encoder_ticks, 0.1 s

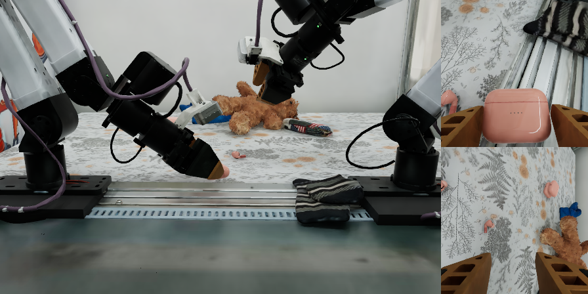R joints 57 56 35 -21 5 -55, 182 -64 160, 48 57 -67, 76 10 64, 39. L joints -90 67 7 22 -14 -16, 37 32 40, 23 -75 -61, -93 -36 10, 60. Camera -617 -5 263, 96 3 -27, 3 -100 0
2691,2684,2451,1803,2103,1422,39,1023,2809,2123,2293,1892,1865,60

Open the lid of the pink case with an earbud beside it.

2685,2691,2450,1808,2098,1420,39,1206,2745,2161,2169,2145,1974,50
